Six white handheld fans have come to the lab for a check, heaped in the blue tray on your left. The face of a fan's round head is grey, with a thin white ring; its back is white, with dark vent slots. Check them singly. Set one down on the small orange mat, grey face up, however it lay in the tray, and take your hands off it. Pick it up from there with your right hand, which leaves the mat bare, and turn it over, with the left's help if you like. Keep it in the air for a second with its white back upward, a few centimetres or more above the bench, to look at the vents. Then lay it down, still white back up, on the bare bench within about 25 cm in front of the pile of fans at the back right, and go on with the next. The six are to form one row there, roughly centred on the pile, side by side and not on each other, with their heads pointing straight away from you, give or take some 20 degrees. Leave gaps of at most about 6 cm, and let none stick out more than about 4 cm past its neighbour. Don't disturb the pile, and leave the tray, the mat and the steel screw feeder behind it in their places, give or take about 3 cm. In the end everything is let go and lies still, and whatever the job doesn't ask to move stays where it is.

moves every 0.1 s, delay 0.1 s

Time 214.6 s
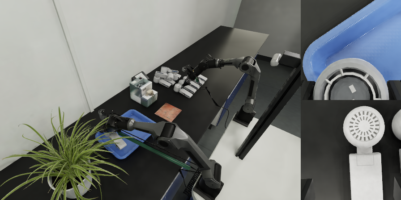C540 R568683519462588528562501579056 L440689407468583546593520529056

hold
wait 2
L508500506
L516499512499499499490
L524498519498498498490
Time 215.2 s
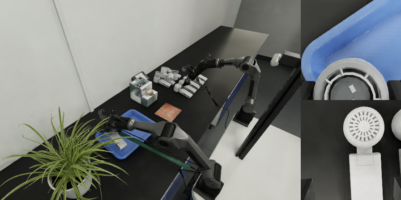C540 R568683519462588528562501579056 L442689409469583546594519529056

L528497522498498498490
L530498521498498499490
L530499519498498499490
L529501519498497499490
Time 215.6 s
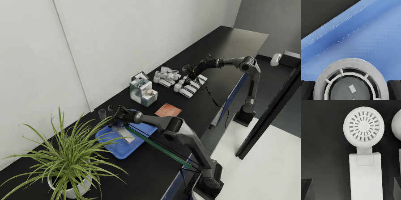C540 R568683519462588528562501579056 L453687417471585544594517530056

L528502520497497500490
L527504521497497500490
L527505521497497500490
L526505522498498500490
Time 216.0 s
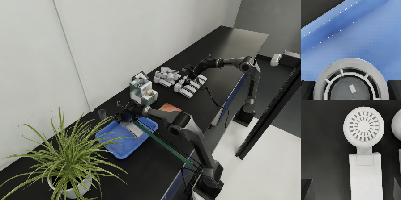C540 R568683519462588528562501579056 L464687425472587541594515531056

L525506522498498501490
L524506522498498501490
L524506523497497502490
L523506523497497502490
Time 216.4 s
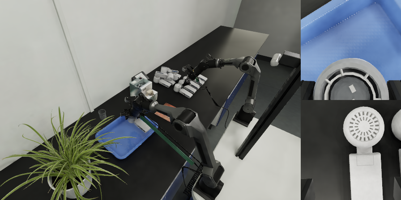C540 R568683519462588528562501579056 L474687433472588539593514533056

L523506523498497503490
L523506523498498503490
L522506523499498503490
L522505524499498504490
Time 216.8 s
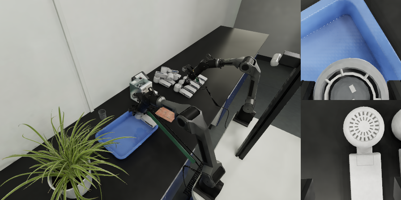C540 R568683519462588528562501579056 L484688442471588538592515536056

L521505524499498504490
L520506525499499505490
L519506526500499505490
L519507527500499505490
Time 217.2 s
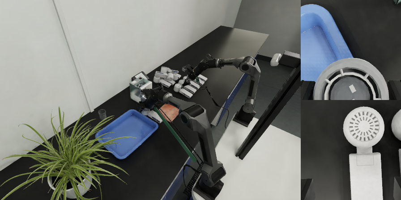C540 R568683519462588528562501579056 L494688451470588537591515538056

L518507527500499505490
L518506528500499505490
L517506528500499506490
L517508527500499506490
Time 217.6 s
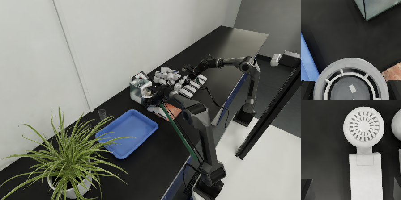C540 R568683519462588528562501579056 L503688462467586539590516540056

L516509527500499505490
L515509527500499505490
L515509526500499506490
L514509525500499506490
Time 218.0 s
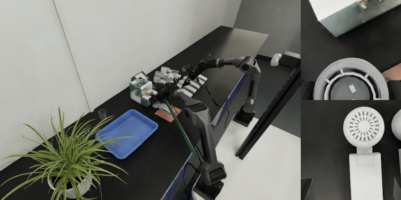C540 R568683519462588528562501579056 L513691473466584541589516542056

L514508525501500506490
L510512521501500506490
L506516517501500507490
L499519510500500507490
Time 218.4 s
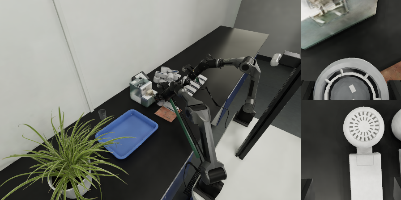C540 R568683519462588528562501579056 L520695480465584542589515543056

L494519506501501506490
L489515503501501506490
L489514501500502506490
L488509501500502507519
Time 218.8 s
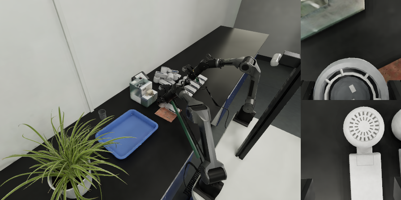C540 R568683519462588528562501579056 L521701481465583542588515544056

L489505500500502507519
L489502500500502506516
L490502499499502506500
L490502498498502506500
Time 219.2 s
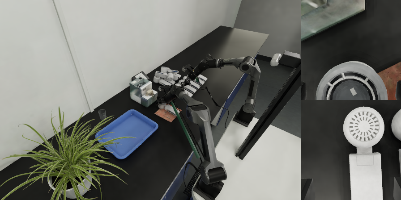C540 R568683519462588528562501579056 L521701482464582544588515544075

L490502498498502506500
L492503498498502505500
L500494492498501503500
L508484485
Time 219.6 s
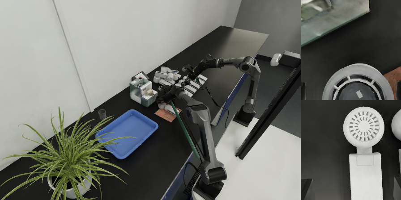C540 R568683519462588528562501579056 L519702481461582543588520543075

L515472482502497499500
L518463482505495497500
L518465485506494497500
R495501494500500500514 L519467484508493496500
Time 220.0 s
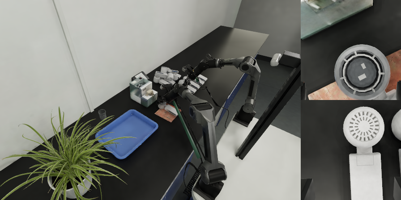C540 R568683519462588528562501579056 L523691475461581544587516547075

R490501488500500500514 L519469481509492495500
R489501486500500500506 L517474483509492495500
R486503482 L517473482510492495464
R483504479499499500500 L518474480510491494464
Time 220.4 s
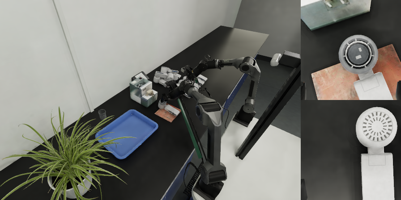C540 R564683515461588528561501579069 L529680469460577549582506557061

R487505483 L514481485508493495479
R486507480 L514483484508493494500
R484509476500499499500 L515484481509493494500
R482509472 L517484477510492493500
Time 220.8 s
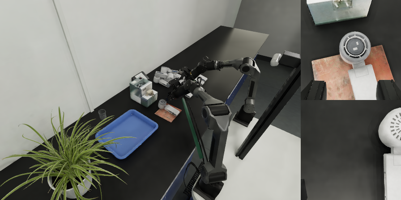C540 R558682506460587528560502580069 L534670461460573555576492565040

R480509469500499500500 L518483477511492492500
R481508469500499501500 L517485477510492491500
R482508469 L517488476510492491500
R482507470501499502500 L517492474510492491500
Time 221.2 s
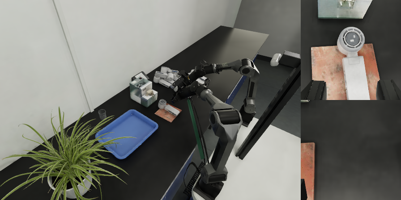C540 R552684494458587527558503581069 L540661452461569561567476570040

R482507470 L517494474510493490500
R483506469501498502500 L516497474510493490500
R483506468501498502500 L516499473509493489500
R484506468501498503500 L516502473509493489500
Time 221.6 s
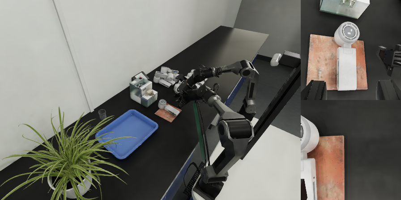C540 R547684484456586527557503582069 L545655442462564567558460571040

R486505470501498503500 L514505475508494489500
R490505480 L510509485505496492500
R492505483 L507511492502498495500
R493505486501499501500 L506513497500499496500
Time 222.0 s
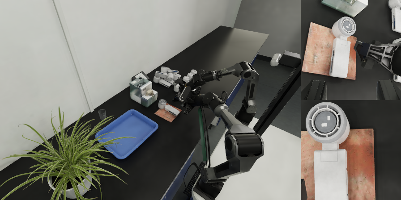C540 R544685475454585526556505583069 L548652433464559572548446569040

R493504486 L505514498499500497500
R494504488501499501500 L505515500498500497500
R495504493 L504515502497500498500
R496504495 L503515505496500499500
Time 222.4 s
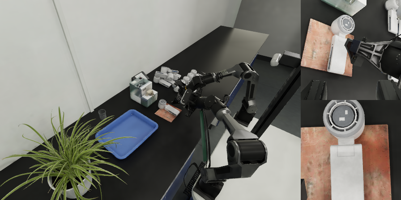C540 R542685470452584525555506583069 L549652431464558573545442568040

R496504495501499500500 L502516507496501500500
R496504494 L501517508495501500500
R496504494501498501500 L501516508495501501500
R497504494 L501516508495501501500
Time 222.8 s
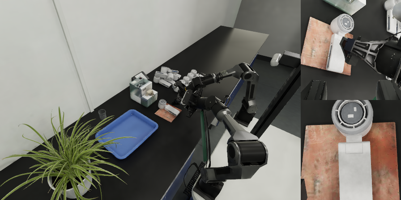C540 R541685467451584524554507584069 L550652430465558573544441568040

R498504497 L501514507496501501500
R499505500 L500510505
R500505502 L500505503
R500505503 L500502501
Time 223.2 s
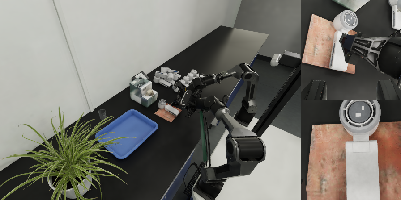C540 R541685466450583524554508584069 L550655432465560572546444569040

R500505503
R500505503
R500505502
R501505502
